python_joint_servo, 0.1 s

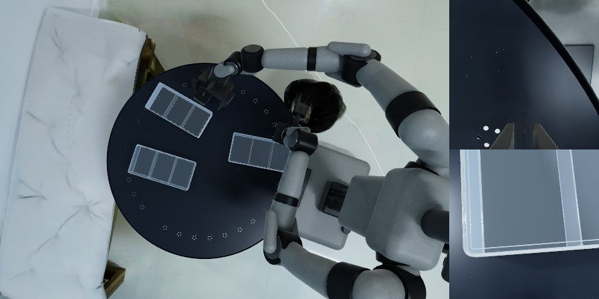R joints -30 35 -32 -76 0 16 -61, 546 -158 77, 15 57 -81, 97 -26 0, 89. L joints -32 3 -80 -99 15 80 -20, 249 -144 42, -7 -18 -98, -100 1 7, 9. Camera 419 40 1216, 2 -5 -100, -94 -34 0
right.servo_j([-0.528, 0.605, -0.551, -1.333, 0.004, 0.271, -1.068])
right.gripper.move(0.089)
left.servo_j([-0.556, 0.053, -1.402, -1.729, 0.254, 1.388, -0.357])
left.gripper.move(0.009)

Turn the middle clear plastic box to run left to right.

left.servo_j([-0.554, 0.126, -1.414, -1.792, 0.300, 1.383, -0.283])
left.gripper.move(0.010)
